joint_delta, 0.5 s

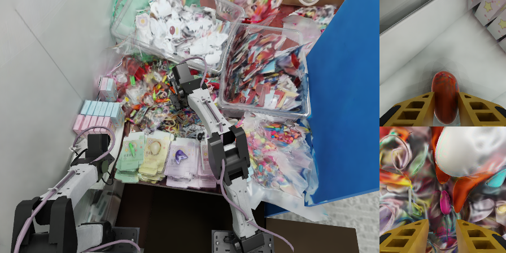R joints 24 140 122 -50 -1 -5, 516 1 77, 34 18 -92, 48 -88 1, 27. L joints 4 84 32 -18 -22 -42, 265 314 37, 29 40 -87, 77 -63 -3, 22. Camera 37 -32 914, 40 0 -91, 3 -100 2

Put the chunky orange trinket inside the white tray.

R496499508504492495499 L506506494498500506497
